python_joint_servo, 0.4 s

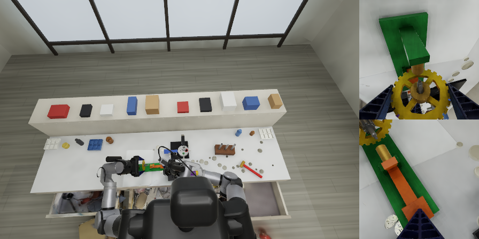R joints -45 -20 64 -90 -28 44 -75, 360 131 34, 35 62 -70, 87 -49 0, 0. L joints -8 37 9 -97 67 84 1, 358 272 74, 25 -45 -86, 96 4 26, 76. Camera 31 19 1317, 49 -2 -87, -5 -100 0
right.servo_j([-0.788, -0.351, 1.118, -1.566, -0.494, 0.774, -1.304])
right.gripper.move(0.000)
left.servo_j([-0.145, 0.654, 0.164, -1.692, 1.166, 1.467, 0.015])
left.gripper.move(0.076)

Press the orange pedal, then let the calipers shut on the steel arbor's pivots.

right.servo_j([-0.785, -0.348, 1.122, -1.558, -0.494, 0.774, -1.307])
left.servo_j([-0.145, 0.654, 0.163, -1.692, 1.166, 1.467, 0.016])
left.gripper.move(0.035)
